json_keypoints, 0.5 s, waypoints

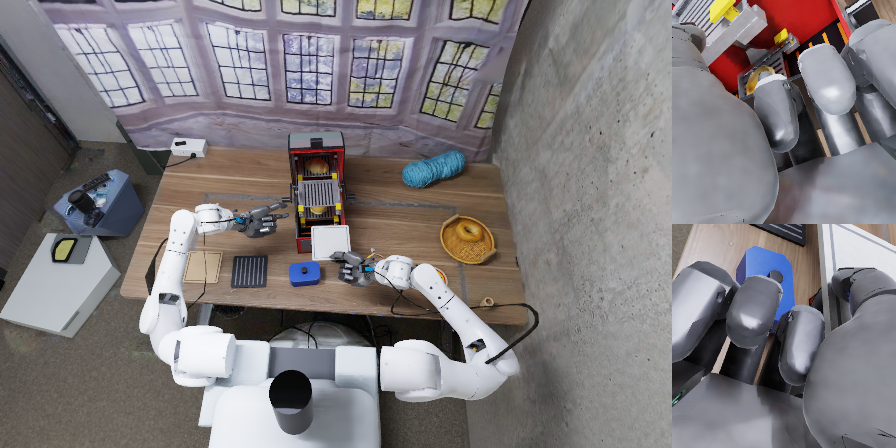R 410 -36 191, 29 95 -8, 9 6 99, 3, tips -37 -159 229, -38 -168 231, -15 -137 142, 7 -135 145, 23 -142 130. L 561 130 216, 29 -96 1, 2 -1 -100, 49, tips -41 135 233, -40 195 234, -12 139 145, 10 140 147, 28 145 133. Camera -161 -49 1350, 52 0 -86, 4 -100 2
{"right": {"points": [375.3, -150.6, 200.3, 409.1, -36.8, 179.3, 411.2, -35.5, 202.1], "thumb": [-37.3, -158.7, 229.4], "index": [-37.9, -168.0, 230.6], "middle": [-14.6, -136.7, 142.3], "ring": [7.4, -135.4, 145.0], "little": [23.1, -141.6, 129.7]}, "left": {"points": [526.4, 244.8, 214.3, 561.6, 129.7, 181.0, 559.9, 130.1, 250.4], "thumb": [-41.3, 134.7, 232.7], "index": [-40.0, 194.7, 233.5], "middle": [-12.3, 139.2, 144.7], "ring": [10.2, 140.3, 146.7], "little": [28.3, 144.8, 133.3]}}

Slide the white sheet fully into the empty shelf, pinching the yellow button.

{"right": {"points": [392.0, -123.6, 218.5, 425.9, -9.7, 198.7, 427.8, -8.6, 218.5], "thumb": [-37.3, -158.6, 229.5]}, "left": {"points": [529.7, 209.4, 207.7, 564.2, 94.5, 171.5, 564.1, 94.4, 243.8], "index": [-40.0, 194.6, 233.5]}}
